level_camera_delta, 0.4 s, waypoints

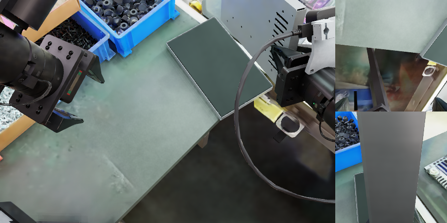R 156 454 288, -32 40 86, 95 9 31, 16. L -147 426 201, 28 95 11, 47 -24 85, 63. Camera 697, -5 92 38, 100 6 0

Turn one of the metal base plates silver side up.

R415544455522451490484 L500501500500500500501
